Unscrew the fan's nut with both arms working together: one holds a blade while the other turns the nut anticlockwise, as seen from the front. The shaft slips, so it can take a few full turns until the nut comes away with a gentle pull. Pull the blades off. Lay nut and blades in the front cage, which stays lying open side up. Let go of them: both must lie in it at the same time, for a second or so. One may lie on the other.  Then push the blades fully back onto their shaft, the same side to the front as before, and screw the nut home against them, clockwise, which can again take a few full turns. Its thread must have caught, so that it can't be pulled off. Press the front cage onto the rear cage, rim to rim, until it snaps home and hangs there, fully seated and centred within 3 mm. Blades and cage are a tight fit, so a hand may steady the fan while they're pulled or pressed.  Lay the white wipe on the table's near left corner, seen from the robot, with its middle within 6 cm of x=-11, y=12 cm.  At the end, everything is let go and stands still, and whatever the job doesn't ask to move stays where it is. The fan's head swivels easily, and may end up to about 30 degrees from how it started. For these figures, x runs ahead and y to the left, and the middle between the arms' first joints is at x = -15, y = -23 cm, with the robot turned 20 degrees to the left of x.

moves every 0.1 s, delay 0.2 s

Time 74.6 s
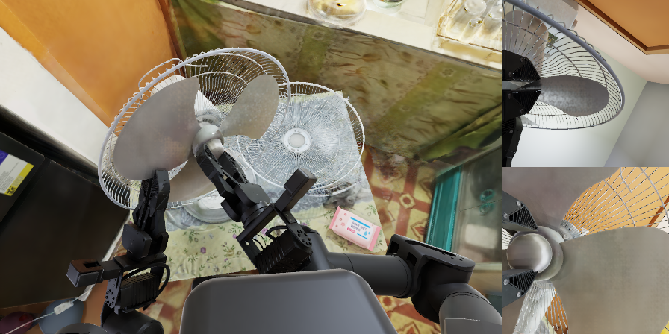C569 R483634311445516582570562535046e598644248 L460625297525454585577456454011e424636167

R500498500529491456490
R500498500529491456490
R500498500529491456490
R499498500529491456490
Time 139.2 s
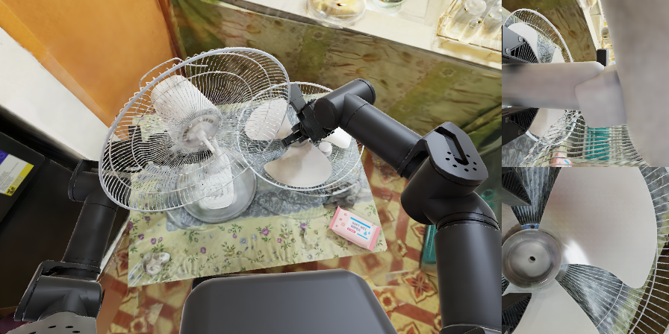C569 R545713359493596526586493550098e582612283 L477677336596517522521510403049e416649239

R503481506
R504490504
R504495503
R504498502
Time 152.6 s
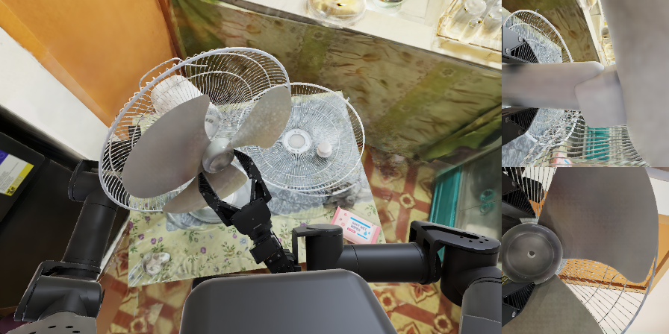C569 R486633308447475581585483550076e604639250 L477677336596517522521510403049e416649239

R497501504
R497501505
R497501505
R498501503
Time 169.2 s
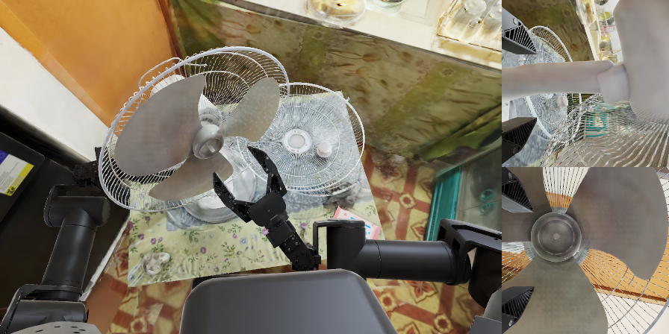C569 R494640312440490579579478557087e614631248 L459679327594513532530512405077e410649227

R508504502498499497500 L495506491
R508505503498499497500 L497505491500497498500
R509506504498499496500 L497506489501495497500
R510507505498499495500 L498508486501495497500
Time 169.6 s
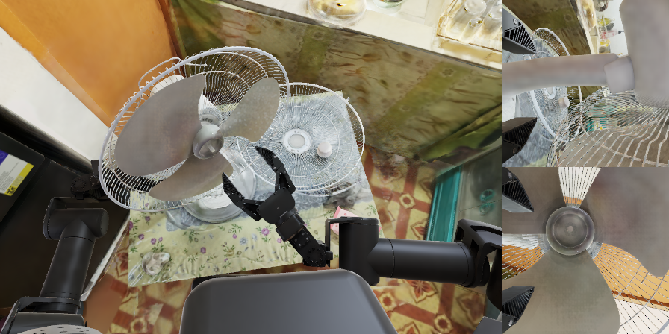C569 R497643312438496578577477560087e618627246 L457681323593511536534513407077e410650222

R510506505498499496500 L498507486501496497500
R510506505498499496500 L497506486501496498500
R510506505498498496500 L497507486500495498500
R511506505498498496500 L497507486501495497500
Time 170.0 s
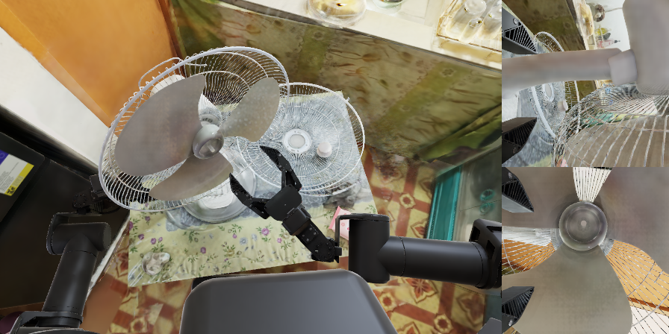C569 R501647314436503577574475563087e622623245 L456684318590507543542513410077e412651215

R509504505499499497500 L498506488501497498500e510505488
R508503504498499497500 L498506489500497498500
R509505504498499496500 L498504487501495497500
R511505506498499495500 L498504485501495496500
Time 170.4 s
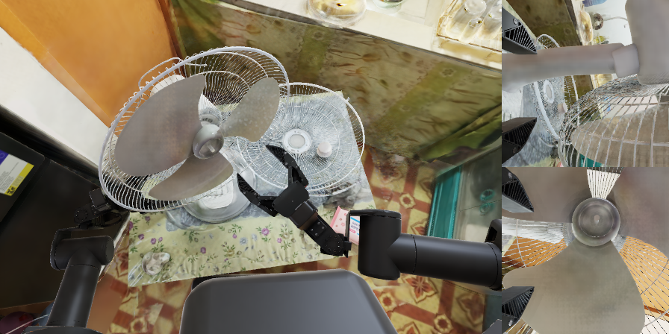C569 R504650314434509575571474565087e625620244 L455686314588504547546513412077e414652210

R510506506498499496500 L498504484500496497500
R511505506498499496500 L498504485500495497500
R511507505497499496500 L498504485501495497500
R511506506498499495500 L499504485501496497500
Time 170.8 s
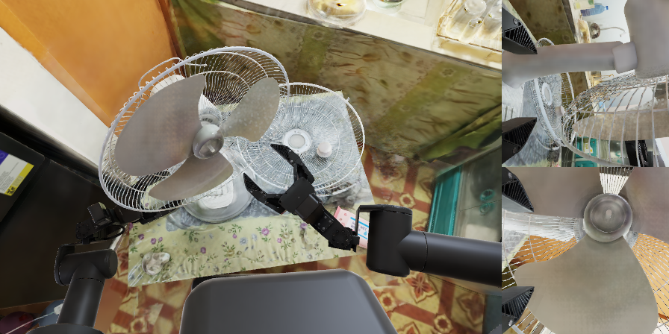C569 R509653316433516573568472568087e627616242 L454687307585499553553513416077e417652203

R507503505499499497500 L498504489500497498500
R508503505499499497500 L498502489500496497460
R509505505498499496500 L498500487500496497460
R511506507498499495500 L500500484500496497466
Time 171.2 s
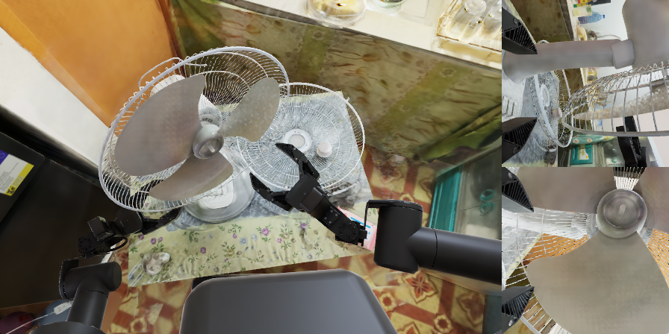C569 R511655317433521571565472570087e629613241 L453687303582496557557512419070e420652199

R510506506498499496500 L500499484501495496485
R511506506498499496500 L500500484501495496495
R511507506498499495500 L500500484500496496500
R511506507498499495500 L499500485500496497500
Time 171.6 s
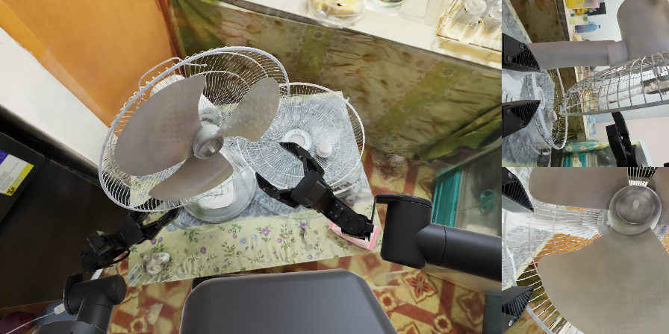C569 R514658318432528568562471573087e630610240 L454687297578491562562510422036e423652193

R508504506498499497500 L500500489500497498500
R509503507499500497500 L500498489500497497500
R510505506498499496500 L500495488501496496500
R510506507498499496500 L501495486500496496500e500494487
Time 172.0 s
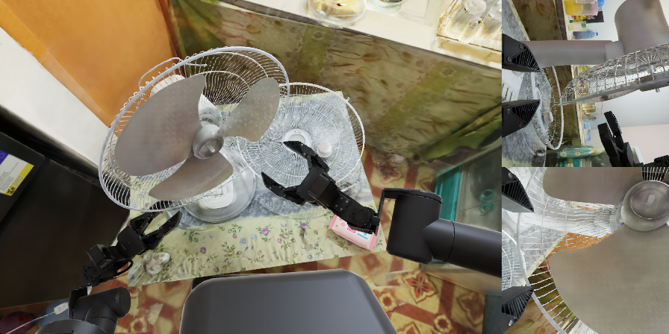C569 R518661320433534566558470575087e631608240 L454686292574487566567507426036e425651187

R511506508498499496500 L501495486500496496500e497492487
R510506507498499496500 L503496484500498497500
R511505508498499495500 L503496484500497496500
R511506507498499495500 L502494485500496496500
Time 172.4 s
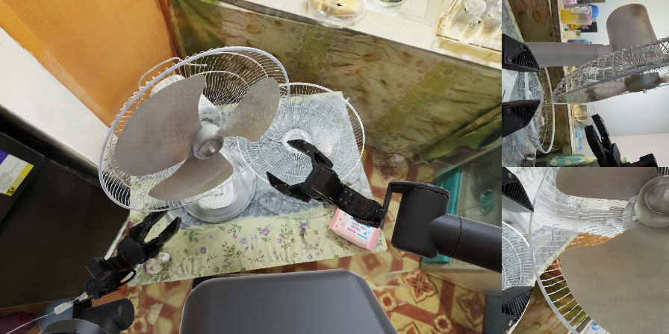C569 R521664322433539563556470578087e632606240 L454684287571484569570504429036e426649183

R509503507499500497500 L502496488500497497500
R508504506498499497500 L501494490500498497500e496494492
R509505506498499496500 L502492490500497496500e495492491
R511505508498499495500 L504491487500498496500
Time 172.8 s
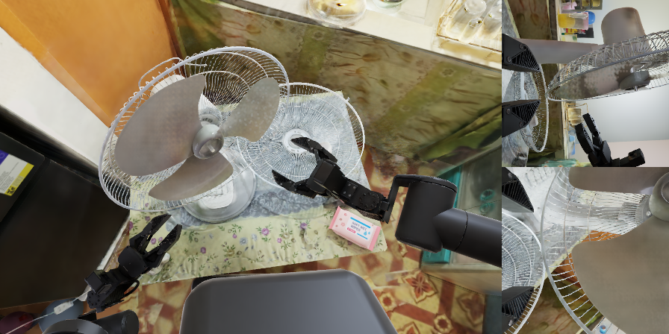C569 R524666323434545560552470580087e632605240 L454682283566480572574501433036e428647178

R510506507498499496500 L504491487500498496500
R510504509498499496500 L503490488500497495500
R510506508497499496500 L503490488500497495500
R510504509498499496500 L503491488500497496500e497491491
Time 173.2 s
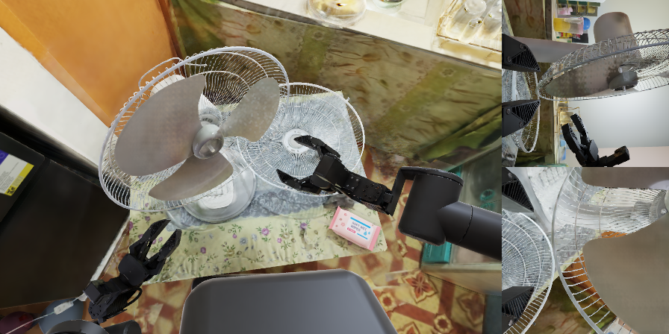C569 R527669325435551556548470582087e632604240 L455678279562476574576497435036e427644174

R507504506499499496500 L502493491500497497500e494492494
R506503507499499497487 L503492491500499496500
R506504507498499497487 L503488493500498495500
R507505508498499496490 L503487493500498496500
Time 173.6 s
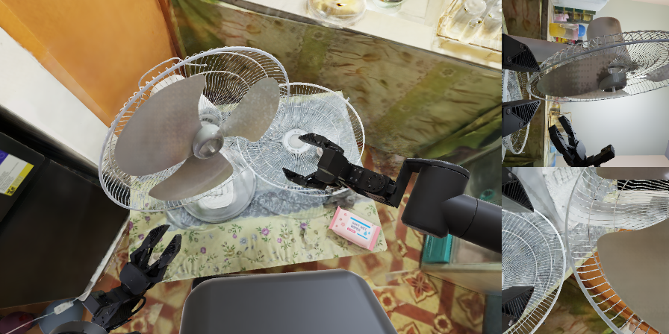C569 R531672327437556554546471584085e632603241 L456674275558472577578492438036e427641171

R505504508498498496500 L503487492500498495500
R506504509498498496500 L503488492500497495500
R506504509498498496500 L503487493500497495500e496491493
R506504508498499496500 L503487493500497495500e494490494
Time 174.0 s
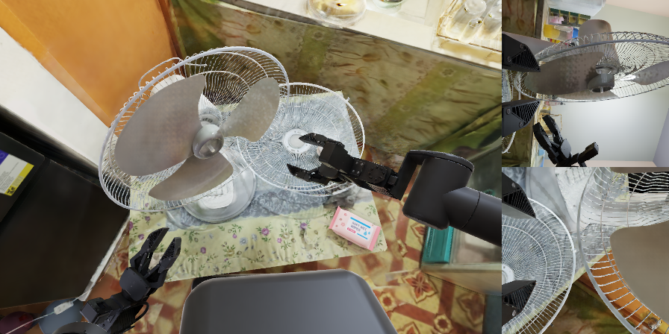C569 R535675329440563550542472586075e632602243 L457668272552468579580487442036e427638167

R504502507499499497500 L504491493500499497500
R503502507498499497500 L503491496499499497500
R505505509498498496500 L502487498500498496500
R505504510498498496500 L503486497500498495500
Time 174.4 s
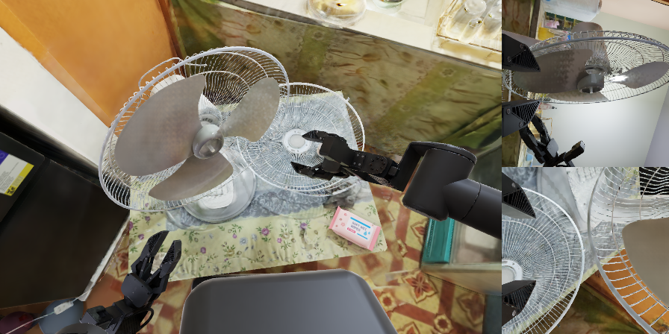C569 R537677331442567547539473588075e631602245 L458664271549466580581483444036e427635165

R507505510498499496500 L502486498500498494500
R506505509498498496500 L502486498500498495500e497493496
R506506509497498496500 L503485498500498495500e496493496
R506506509497499496500 L504485497500498495500
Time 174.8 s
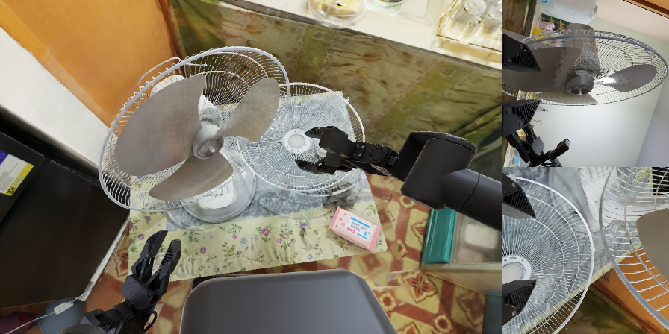C569 R540679334445572543535473590075e629602248 L459658271543462582581477446036e427633163

R503504507499499497500 L502490497500499497500
R503504506499499497500 L502491499500499497500
R505506506497498497500 L502488502500498496500
R506506508497498496500 L502485502500498495500
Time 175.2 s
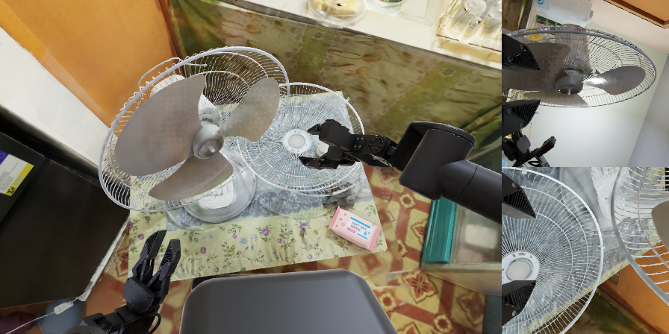C569 R543682337448576539532475591075e628602251 L460653270539459583581472448036e427631161

R506506509498499496500 L502485501500498495500e498497499
R505506508498499496500 L502486502500497495500e498498499
R506507508497499496500 L504486501501498495500
R506506509497498496500 L503485501501498495500
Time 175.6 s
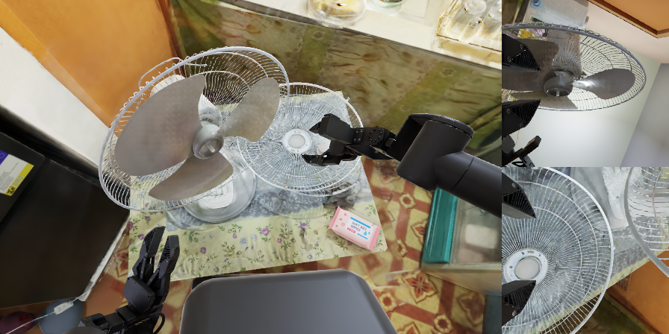C569 R546685340452580535529477593075e626602254 L460647272533457584580467451036e427629160

R504504508498498497500 L501489501500498496500
R505505507498499496500 L502490502500499496500
R506507507497498495500 L502488504500498496500
R506508508497498494500 L501486504501498495500
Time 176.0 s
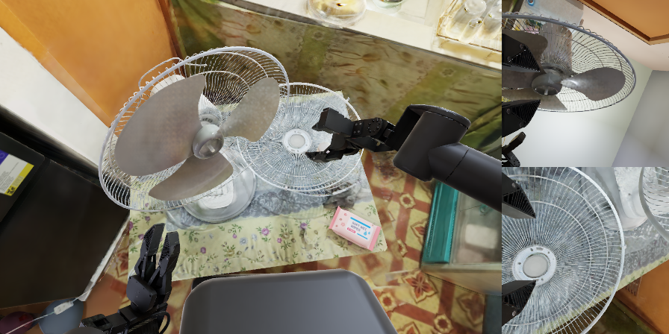C569 R549687342455584531527479594075e624602257 L461642272530455584579463452036e428629159

R508508509497498494500 L502486503501498495500e498500501
R507508508496498495500 L502486504500498495500e498500501
R505505507497499496500 L503488503501499497500
R505506506497498494500 L501491502501499498500
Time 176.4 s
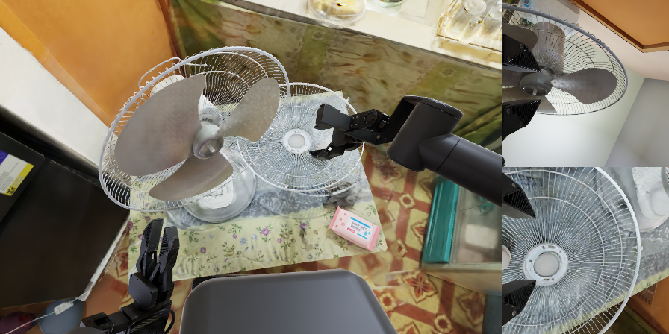C569 R553691345462589525522483596075e620602262 L462636274523452585578457454036e428629159

R507508506496497493500 L500493503500498497500
R508508507495497493500 L501492503500498497500
R508507507495497493500 L502493502e496502503
R504504505498498495500 L501496501e493501504
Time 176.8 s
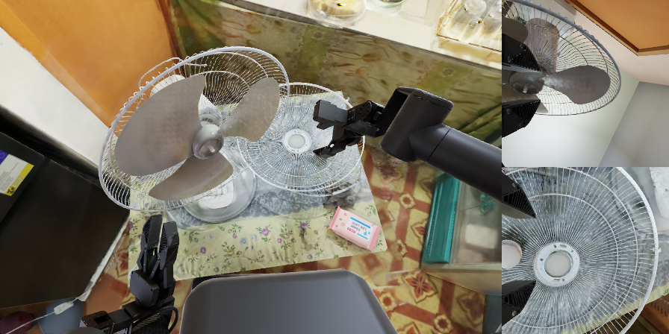C569 R557694347469594518517487598075e616602266 L462633276520451585578455456036e428629159

R503504504498498495500 L501498500
R505506503496497493500
R504505504496497492500
R504504505496497493500
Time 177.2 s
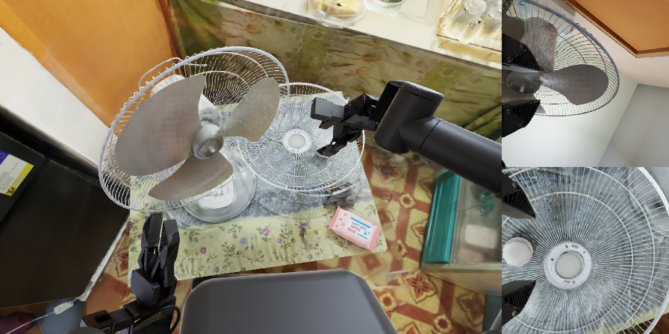C569 R559697348476596513513490599075e612601270 L462633276520451585577454456036e427629159

R502502504498498496500
R502502504498498495500
R503504502497497494500 Le495502504
R502503503497497494500 Le494502504
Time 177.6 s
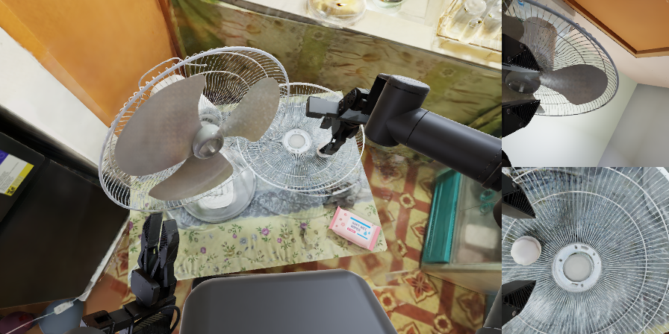C569 R561699348485599507509495599075e607600275 L462632276519451585577454456036e427629160

R502503503497498494500
R501502504497498494500
R500501503498498496500
R501501503498498496500
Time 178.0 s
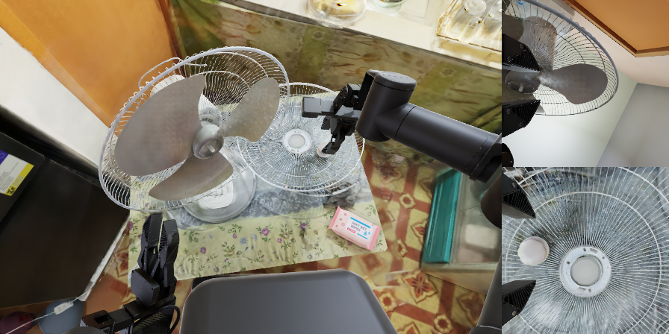C569 R563700349492600502506499600075e603600277 L462632276520451585577455456036e426629160

R501502502497498495500
R500502503497497494500
R501502503497497494500
R501502503497497494500
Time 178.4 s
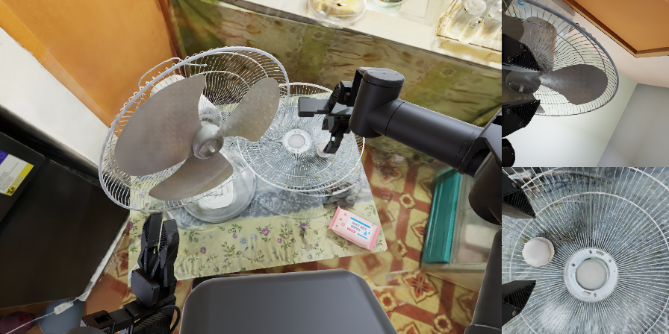C569 R564701349498600498504503600075e598600280 L462633276520451585577455456036e426629160

R500500503499498496500
R499500503498498495500
R502501502497497494500
R500502503497496493500
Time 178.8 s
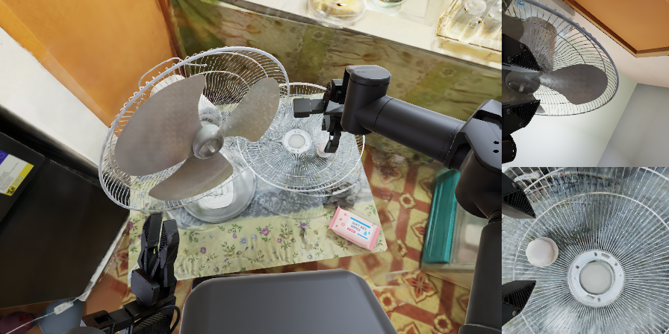C569 R565702349506600494502506600075e592600283 L462633276520451585577455456036e426629160

R501501503498498495500
R498500503499498497500
R500500502498498496500
R499500502499499497500
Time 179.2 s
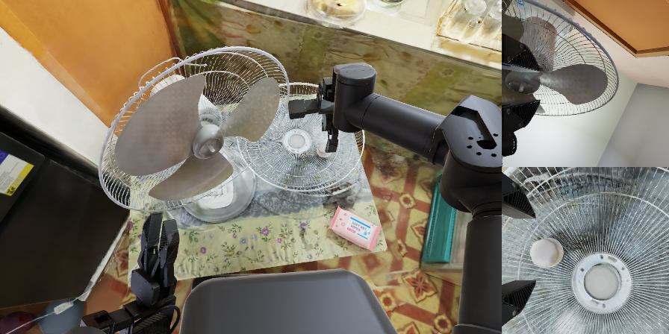C569 R566703350513599490499510599075e587601285 L462633276520451585577455456036e426629160

R497500502
hold
hold
hold
